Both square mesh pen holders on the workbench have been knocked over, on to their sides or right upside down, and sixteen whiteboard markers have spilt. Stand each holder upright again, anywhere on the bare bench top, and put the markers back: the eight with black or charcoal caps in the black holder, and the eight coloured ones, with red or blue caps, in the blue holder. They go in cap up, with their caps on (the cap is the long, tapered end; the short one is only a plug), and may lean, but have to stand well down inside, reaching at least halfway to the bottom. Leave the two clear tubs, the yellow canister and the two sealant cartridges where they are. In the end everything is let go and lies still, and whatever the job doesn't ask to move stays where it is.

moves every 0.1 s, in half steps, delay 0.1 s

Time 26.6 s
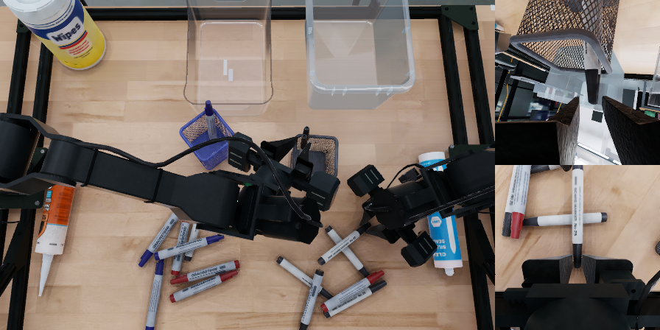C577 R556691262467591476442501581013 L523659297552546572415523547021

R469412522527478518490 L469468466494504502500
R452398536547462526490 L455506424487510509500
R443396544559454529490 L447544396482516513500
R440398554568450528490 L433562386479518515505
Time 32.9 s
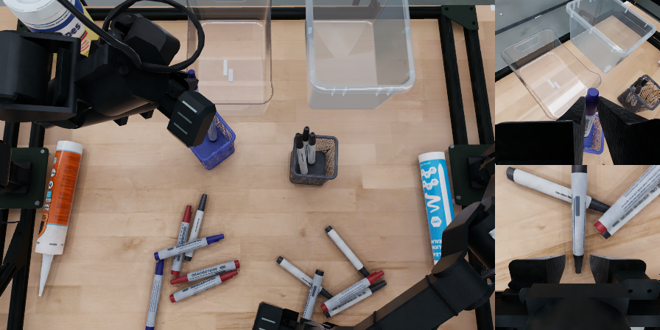C577 R526691217501600502596500472027 L479629310552572547575487436011

R504502499500500500480 L501530502
R502500499500500500487 L501558502501500497490
R503486501500498500487 L503594501
R501468502500500500487 L503612501
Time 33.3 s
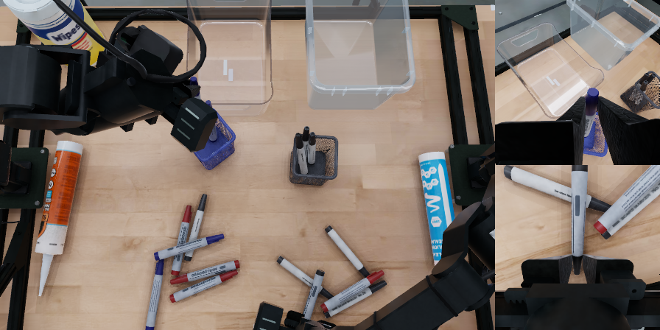C577 R526691217500600502596500472014 L479635310552571547575487436011

R475442520501512519490 L503602501
R447424536501524536490 L503580501
R426414559500540553490 L503556501
R422414574501548560490 L500546500
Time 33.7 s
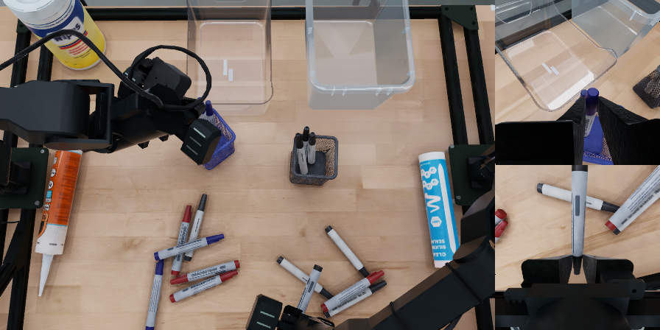C577 R521681220489599503593512465014 L479654310553571547575486436011

R428412586496552564490 L500526500500500500514
R438408589493554563490 L500510500500500500512
R455408597488556564490 L497488499500500500509
R467408600488556564490 L493476500
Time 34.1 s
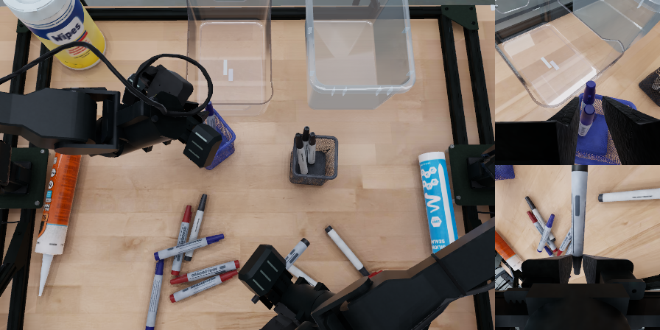C577 R505662238446583514557548434014 L479660310553571547576486436021

R486412607486556564490 L477466484497508509500
R500412609484556565490 L464464469493514517500
R520422613481556564490 L468506425483530539506
R532428612478556564490 L478550391474544557506
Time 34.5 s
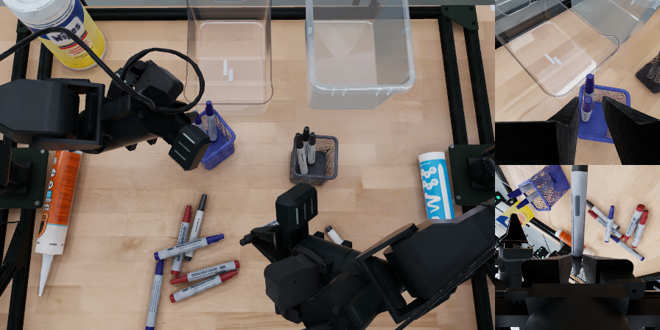C577 R502644259423555533503555417014 L474654306549577541572491431022

R550440614476554563490 L491572372470548565508
R563448612476554563490 L502570370468544563505
R577462607476552560490 L510566371470538562505
R587474605476550560490 L516562369470536562500
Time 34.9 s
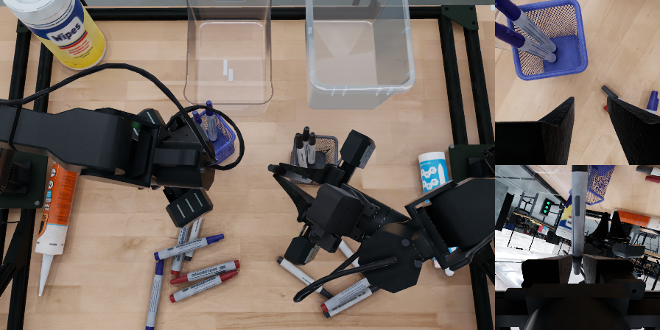C577 R512632282422526557451532419014 L473666281518598512550501413031

R577496583480540548490 L529552380472530558500
R562512562483532539490 L535546393474524554500
R533512530492516520490 L533542428483514539500
R512504511497504507490 L526540457490506524500
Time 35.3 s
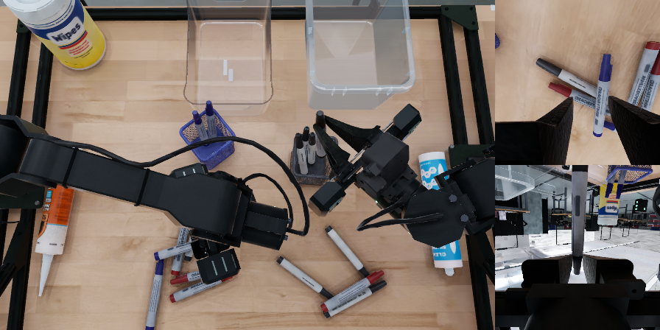C577 R525631297434511574426502433014 L478677259480598493533500405033

L517524483496502508500
L508506494
hold
hold
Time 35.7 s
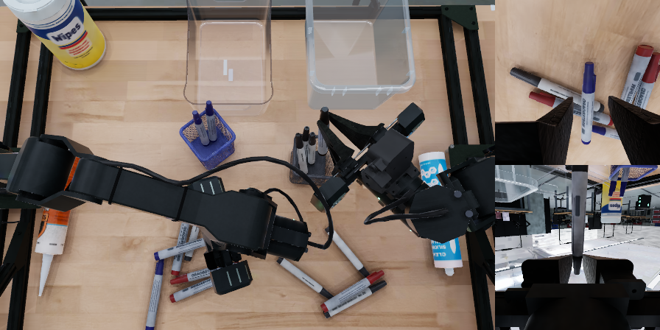C577 R526631297434511574426501433014 L481681255473596491531500405033

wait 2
L500518500
L502538499501502497500
L500540500
L500534500
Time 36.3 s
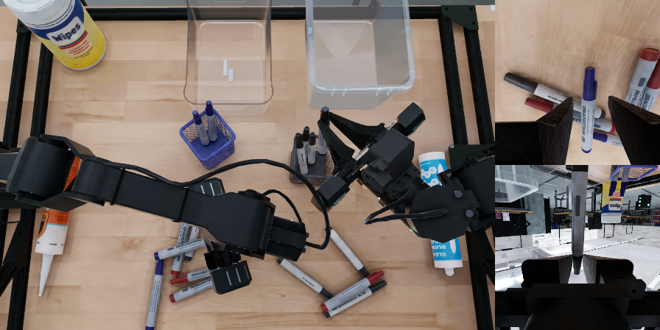C577 R526631297434511574426501433014 L481684255474596491531500405033

L500518500501500502467
L501508502501500502467
L500502500500500500480
L498502501500500500488
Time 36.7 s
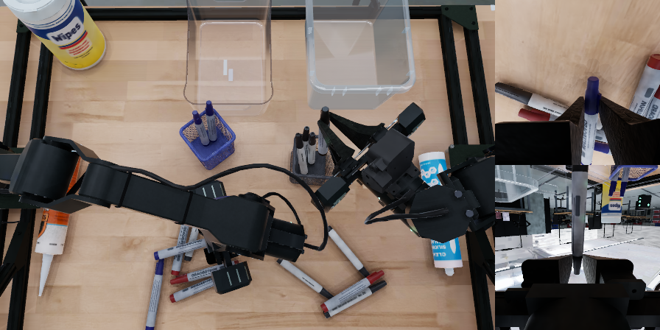C577 R526631297434511574426501433014 L481688255474596491530499405013

L498486501500500500488
L499468503500500500488
R500530500498502501490 L515438526513496484490
R501560497495502503490 L531418549524492468490
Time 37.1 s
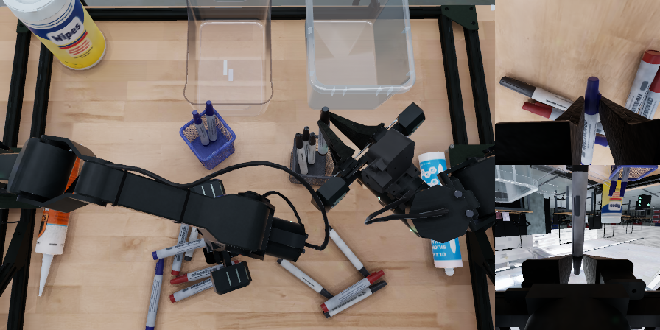C577 R526631297434511574426501433014 L481686255474596491530499405013

R499596498 L544404577536486453490
R497612499 L548400591541482447490
R499602498 L543396597543476443490
R499582498 L533394596541472443490
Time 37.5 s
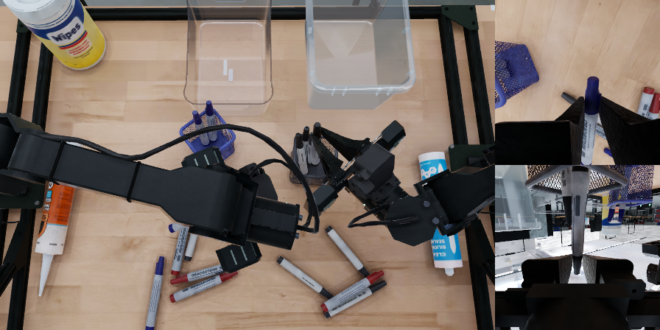C577 R526647297434511575425498434014 L489668268502599512538511408013

R499562498 L520390596538468442490
R500550500 L510390595538466442490
R500526500502500499514 L493390592534464440490
R500510500502500499510 L481390591532462441490
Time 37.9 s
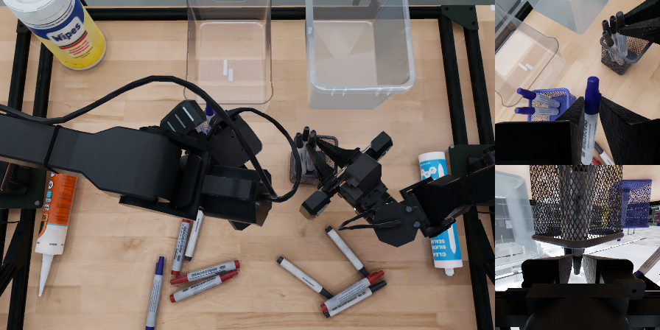C577 R526661297434511575425498434014 L495644290537581546564514424013

R503490498500500500508 L461402591530456438490
R505478494 L445416589530452435490
R497468475500488493500 L453480562521464454490
R491466455501478484500 L469536536512478472490
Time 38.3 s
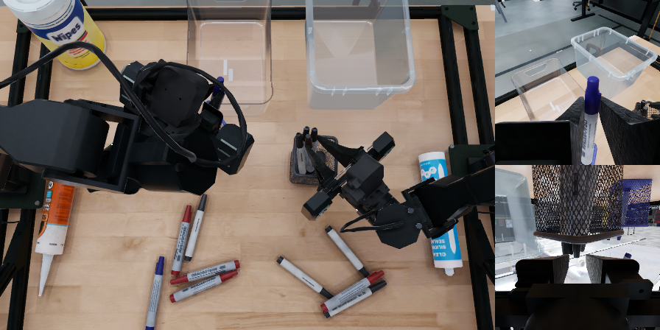C577 R527659296434512574425499433023 L488626307548549573585496447013

R476498417502456467500 L486540512503492491490
R467532389504438453500 L495514503
R482554376501428446500 L498496501
R501556375500428444500
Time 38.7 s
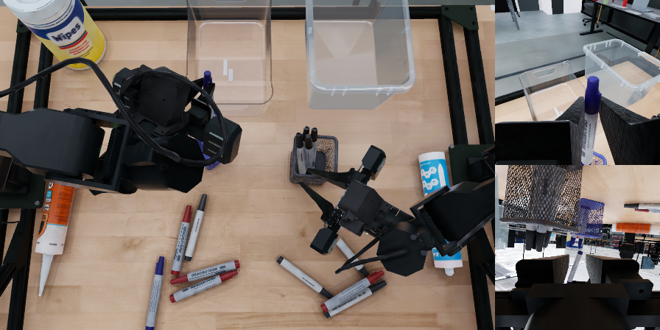C577 R523660282420526554447513416023 L485631310547543577587492452013

R532554381496434442505
R552552386497436439505
R580548398497438439500
R594544408494442439500
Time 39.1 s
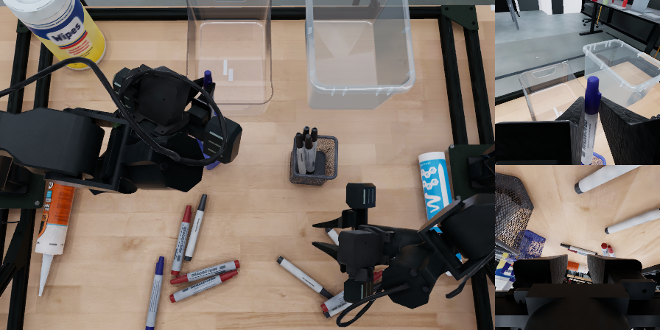C577 R528671258422561515498522402027 L485631310547543577587491452013

R615534423494446439500
R625522435494450439500
R600522458495464455500
R569526477496478469500
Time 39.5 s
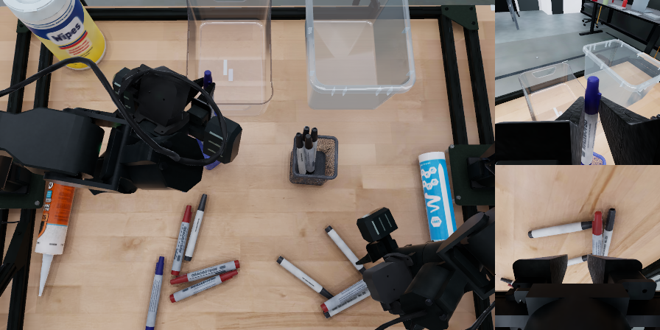C577 R553678242459590486544506410027 L485631310547543577587491452013

R530518491497492485500
R510508498501496494500
hold
hold
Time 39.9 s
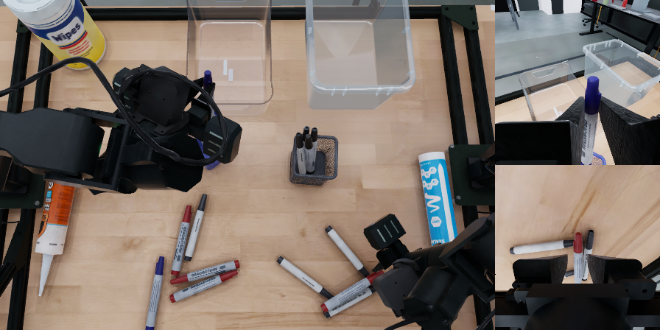C577 R559681240469594483550500413027 L485631310547543577587491452013

hold
hold
R500520500 L500530500
R500538500 L500562500
R500540500 L502594499
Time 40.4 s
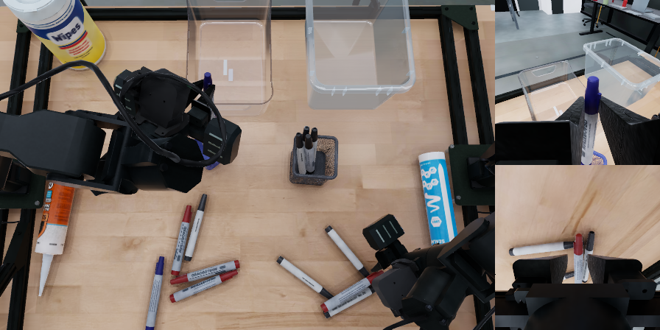C577 R559683240469594483550501413027 L485635310547543577587491452013

R500532500 L503612498
R500516500498500501473 L504602499
R500506500498500501473 L503582501
R502502499500500500485 L502556499
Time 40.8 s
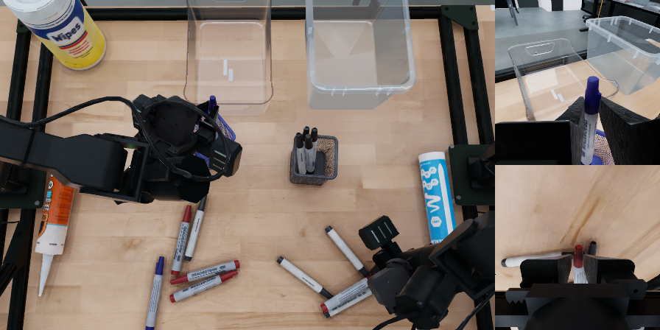C577 R559688240469593483550501413013 L485655310547543577587490452013

R500500500500500500490 L502546499
R500484500500500500490 L501524502502500499514
R501470502500500500490 L500510500502500499510
R487438509511484512490 L499492498500500500508
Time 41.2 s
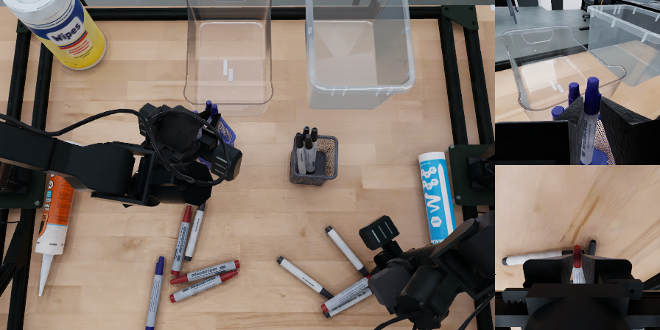C577 R559687240469593483550501413011 L485662310547542577587490452014

R473416517522470524490 L496484498
R446406530534458532490 L491466497
R425412540543454534490 L488454494
R413418550549456532490 L477470463492516513500
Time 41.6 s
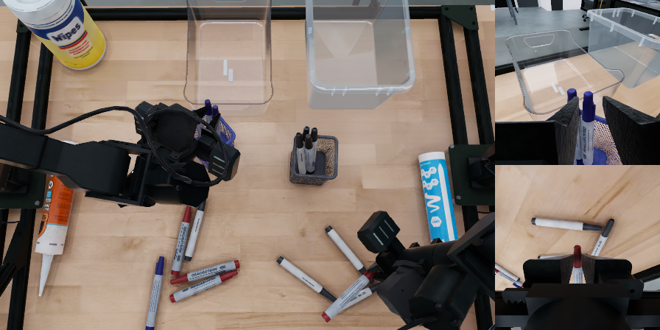C577 R553673242460591487563518424011 L484659309547543577587491452022

R411424554552458530490 L467494435484530526500
R411428562553462524490 L470520411478540535500
R412432566555464520490 L478532401475542537500
R414436572556468514490 L481538396475540537500
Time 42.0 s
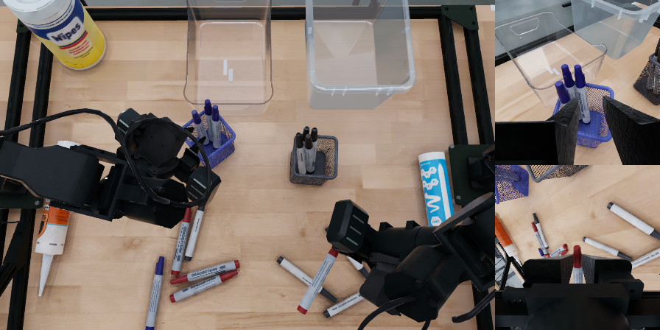C577 R535657253444583502575552460011 L478657298551557565579498439022

R413438578558470511490 L481542396475538537500
R413440582561472507490 L481542396477536538500
R416442585561474504490 L481542396477534538500
R418446589562478498490 L480542397477530538500
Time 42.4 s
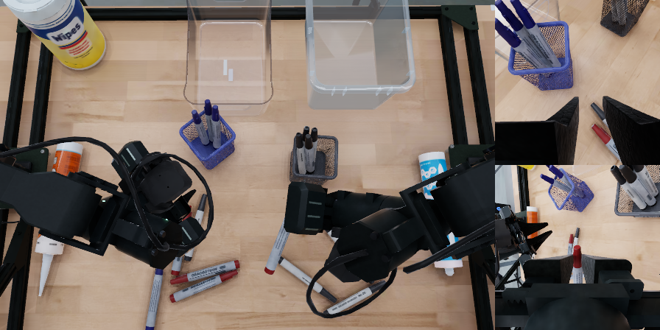C577 R515644270435573521575565506011 L474666275545581536558504419022

R419450593563480495490 L479542396479530539500
R421452596562484491490 L480542394478530542500
R422454598561486487490 L483540395478528542500
R422456598561488482490 L493540398477526540500
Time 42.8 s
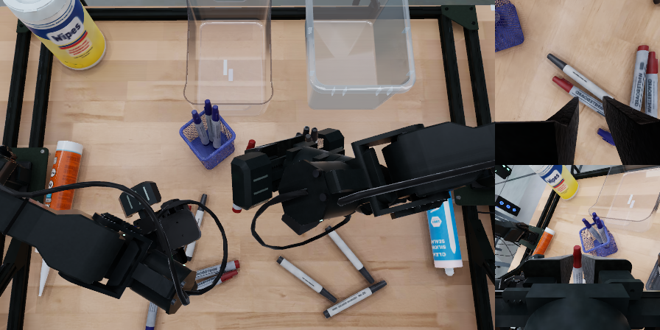C577 R500635286433564537574555539011 L470673257528594517541504409022

R423460600561488479490 L499540401478524542500
R434480580548492481490 L505540433485516527500
R445494560536496485490 L509538464493508515500
R469504526516498491490 L508524487
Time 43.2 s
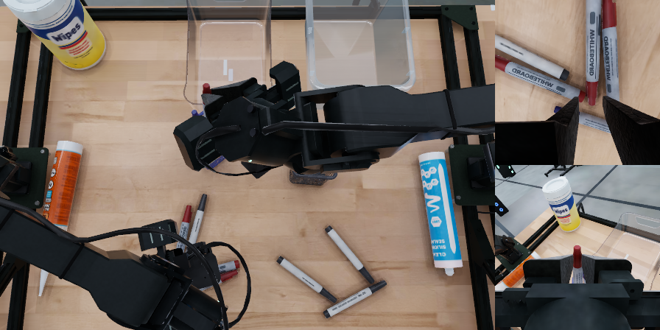C577 R483629306437554556575523562011 L469682238503600501526500404022

R488502508505498497490 L502508496
hold
hold
hold
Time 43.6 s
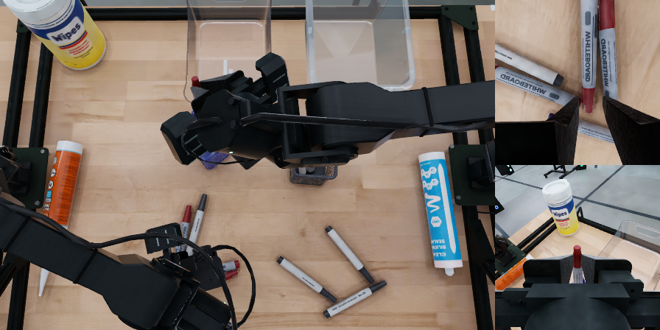C577 R481629308438553558575518564011 L469684237501600500526500404022

hold
R498528501 L502518499
R498560501 L502536499
R497596499 L502540499
R496612501 L500532500
R496600501 L500518500500498500477
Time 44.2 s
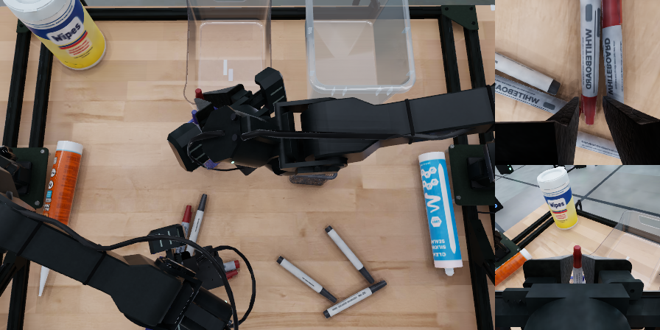C577 R480643308438553557575518564011 L470690237502600500526500404022

R498580501 L500508500500498500477
R498558501 L500500500500500500486
R498548501 L500502500500500500486
R500524500500500500514 L500486500500500500486
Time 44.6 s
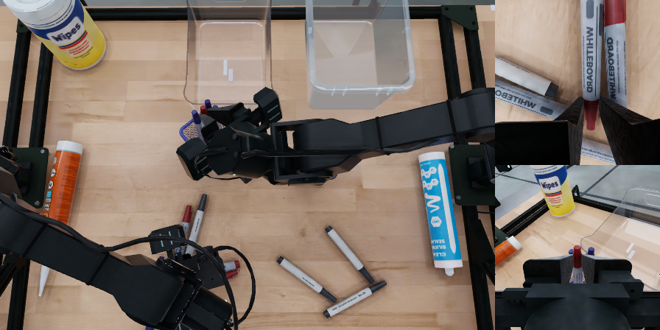C577 R480658308438553558575518564011 L470691237502600500526500404014

R501508502500502500512 L498472501
R506488501500500500510 L491458526510518493490
R509476499 L482450551520536486490
R526458489499500498500 L485448576535556483490
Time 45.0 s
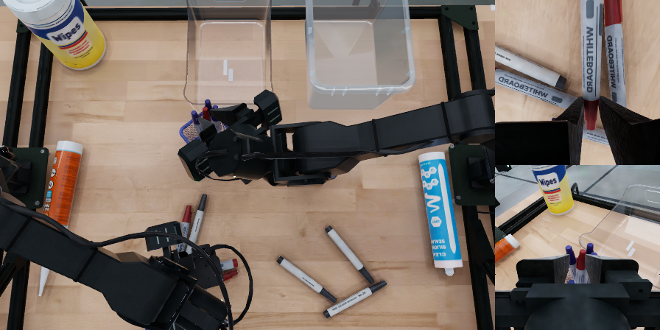C577 R481659308438553558575518564022 L468685240504600503520503402014

R541446479496498498500 L491450592545566484490
R565464440488494494500 L495448598552570491490
R581490407483492490500 L500444598554566494490
R589512387479492488505 L502438594556562500490
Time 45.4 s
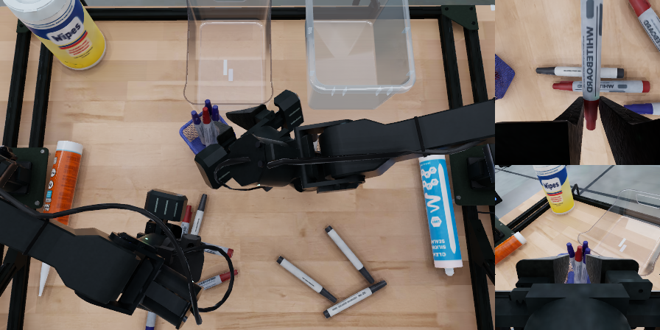C577 R488650304438556555574518565022 L467676255518596523481526405014

R589518390481492486505 L503436593558560506490
R592522397483494485506 L507428590560556512490
R593524396484494484500 L504428587563552517490
R597530401486496483505 L507422583564546522490
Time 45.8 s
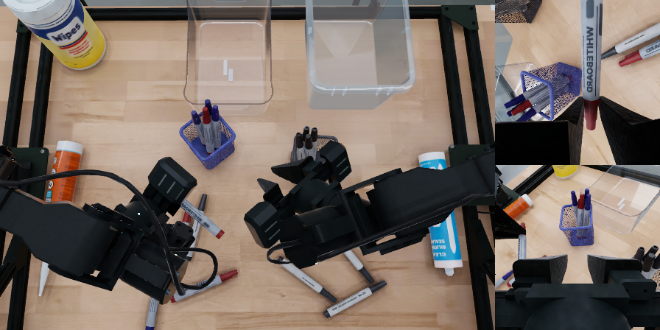C577 R509654278442569543572520566028 L468662276531581550440557444014

R598532403487498482500 L507420583564542526490
R603540409489498481500 L508416578566536532490
R603542414492500481500 L508414575567534536490
R608550420496500481500 L511412568566528542490
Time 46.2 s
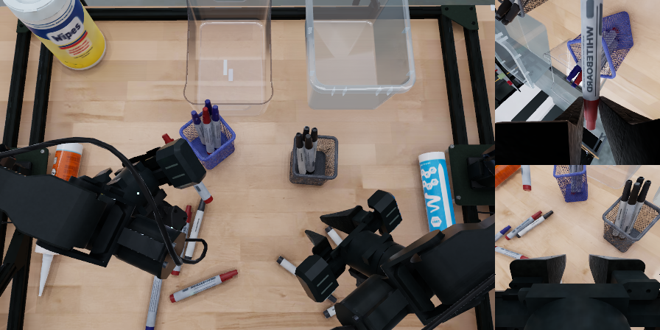C577 R526659261449578537574517566031 L470648290535564568420559486014

R608554425499502481500 L511412565565522545490
R604570435505504482500 L517418559564516546490
R599582443509506482500 L520428554563510552490
R559584466511506488500 L520480535545504540490
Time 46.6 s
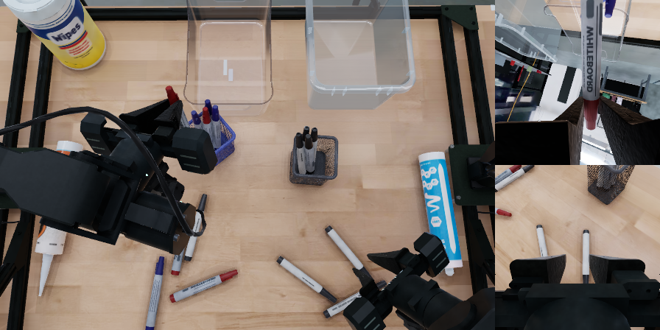C577 R550672245461583539576506564031 L473629304533537587406524525014

R524578481507504493500 L518528519526502523490
R504546495 L512534506511502509490
R502514499 L504512502
hold
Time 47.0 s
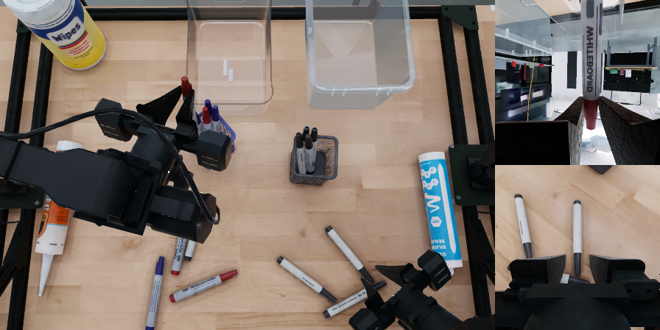C577 R555684241465583543578500563031 L477631308530526592405505530014

hold
hold
hold
R501520502 L502530499
R501538502 L502558499
